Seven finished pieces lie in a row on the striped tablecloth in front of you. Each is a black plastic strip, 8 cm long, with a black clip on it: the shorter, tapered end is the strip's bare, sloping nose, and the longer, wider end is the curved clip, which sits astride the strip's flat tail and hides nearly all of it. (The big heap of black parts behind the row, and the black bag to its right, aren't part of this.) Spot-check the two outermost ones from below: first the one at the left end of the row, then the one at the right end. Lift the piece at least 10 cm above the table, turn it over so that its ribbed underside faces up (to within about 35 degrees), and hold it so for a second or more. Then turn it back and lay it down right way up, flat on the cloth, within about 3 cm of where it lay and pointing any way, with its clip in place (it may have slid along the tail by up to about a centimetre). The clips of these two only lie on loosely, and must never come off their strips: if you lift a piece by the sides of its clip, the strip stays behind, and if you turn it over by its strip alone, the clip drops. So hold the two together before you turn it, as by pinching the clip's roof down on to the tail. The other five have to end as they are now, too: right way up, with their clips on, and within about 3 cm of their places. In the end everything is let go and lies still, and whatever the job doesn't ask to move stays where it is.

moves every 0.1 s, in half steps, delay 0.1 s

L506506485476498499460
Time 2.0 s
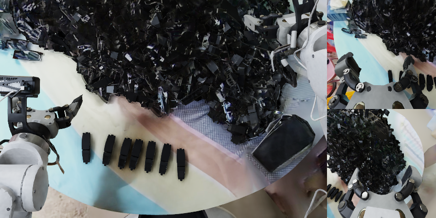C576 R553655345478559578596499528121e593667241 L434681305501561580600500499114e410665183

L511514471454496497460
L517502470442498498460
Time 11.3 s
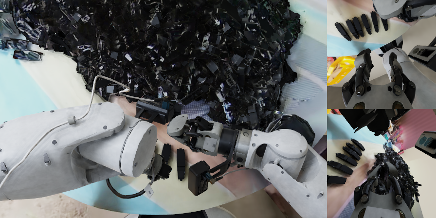C576 R498683286405520525491408539011e611668211 L492677263519598491591479465046e406601246

R498504496531492491491 L496500504
R500504498508498497491
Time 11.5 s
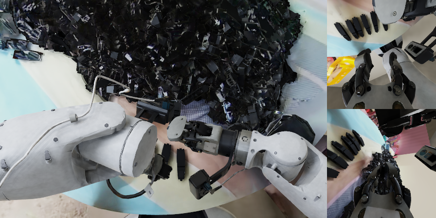C576 R498683285405520525488406530011e612667211 L492677263519598491591479465046e406600246

R502504500
R502504500
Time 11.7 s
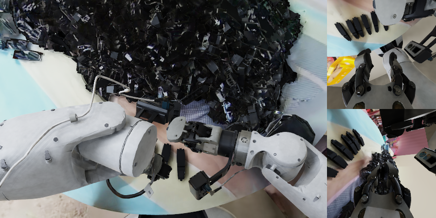C576 R498684285405521525487405530011e613667212 L492677263519598491591479465046e406600246

R502504500
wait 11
R500500500475504505491
R500500500452510513491
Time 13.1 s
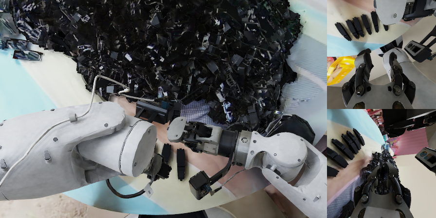C576 R498684285405522524489408538011e612668211 L492677263519598491591479465046e406600246

R500494502429518520491
R500496502409520524491
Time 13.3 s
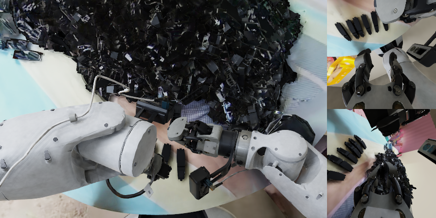C576 R498685285406522524500426568010e608671208 L492677263519598491591479465046e406600246

R498492502400522529491 Le504482500
R499492506398526531491e445530468 Le504478500
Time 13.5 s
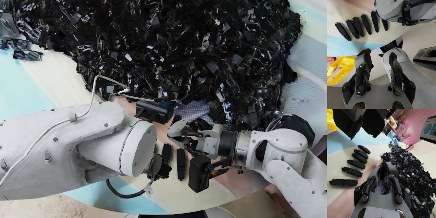C576 R498684285405522523509449585010e603673205 L492677263519598491591479466046e406599246

R500494504396526531491e468514482
R500500500386524530491
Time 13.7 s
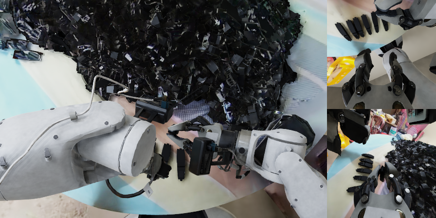C576 R498684286406521525523487596010e598676202 L491677263519598492592479466046e406598246

R498498498376526532491
R499498494367526536491
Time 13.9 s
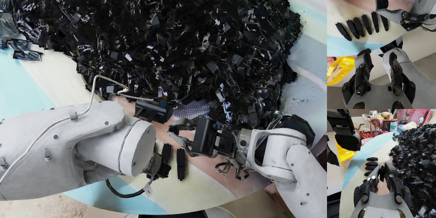C576 R498684287406521527532525591010e597676201 L491677263519598491592479465046e406598246

R497498490363524537491 Le506482501
R497498488365524537491 Le506478501
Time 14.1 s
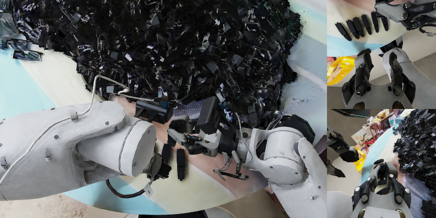C576 R498684286406521526534558574010e595677201 L492677263519598491591479466046e407596246

R497496492382524533491 L503506508
R498496500398522529491 L508514515
